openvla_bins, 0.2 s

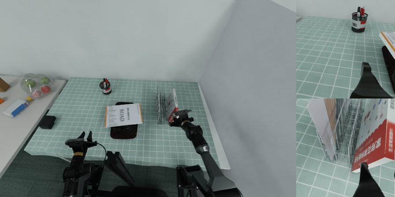R 186 125 808, -15 -16 98, 97 -21 11, 34. L -367 212 755, -9 -61 79, 100 -4 8, 33. Camera 904, 3 -62 -79

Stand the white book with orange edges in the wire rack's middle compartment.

118 129 128 144 126 103 87 128 128 128 128 128 128 86
